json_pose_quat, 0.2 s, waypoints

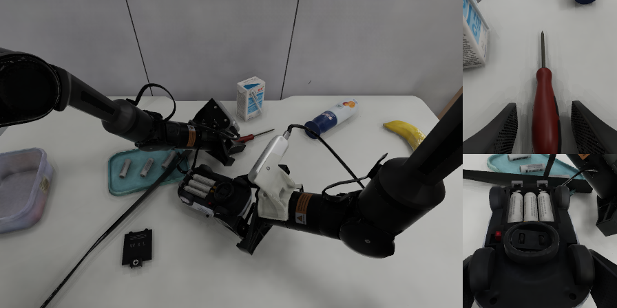R 244 -26 67, 46 74 -49, 87 -49 8, 80. L 444 -36 16, 40 -75 -53, -88 -47 0, 44. Camera 3 -15 465, 66 -2 -75, -2 -100 1
{"right": {"position": [0.244, -0.026, 0.067], "rotation": [0.225, -0.734, -0.454, -0.453], "gripper": 0.080}, "left": {"position": [0.444, -0.036, 0.016], "rotation": [0.251, 0.749, -0.449, 0.418], "gripper": 0.044}}

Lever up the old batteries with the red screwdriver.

{"right": {"position": [0.245, -0.026, 0.067], "rotation": [0.225, -0.734, -0.453, -0.453], "gripper": 0.038}, "left": {"gripper": 0.000}}
